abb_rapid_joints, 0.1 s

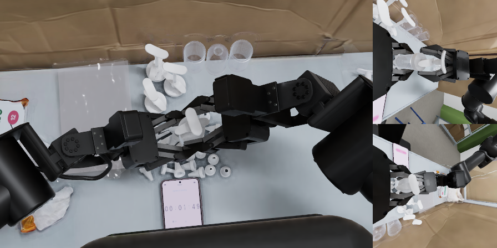R joints 1 -33 32 -124 7 38 61, 293 -9 184, -1 78 -63, 100 -2 -3, 45. L joints -15 47 -63 -102 24 -2 -25, 292 -5 127, 13 -91 -39, -99 -14 1, 41. Camera 162 13 920, 18 -1 -98, -8 -100 0
T_ROB_R: MoveAbsJ [0.6,-32.5,31.8,-124.4,6.6,37.9,61.4], vmax, fine, tool0;
T_ROB_R: g_MoveTo 44.6;
T_ROB_L: MoveAbsJ [-14.8,46.8,-63.4,-101.6,23.9,-2.0,-25.5], vmax, fine, tool0;
T_ROB_L: g_MoveTo 41.0;

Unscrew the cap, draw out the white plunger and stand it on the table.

T_ROB_R: MoveAbsJ [-1.0,-32.8,32.1,-124.1,6.1,37.6,62.5], vmax, fine, tool0;
T_ROB_R: g_MoveTo 0.0;
T_ROB_L: MoveAbsJ [-15.3,46.1,-62.8,-100.6,23.4,-2.1,-27.3], vmax, fine, tool0;
T_ROB_L: g_MoveTo 0.0;
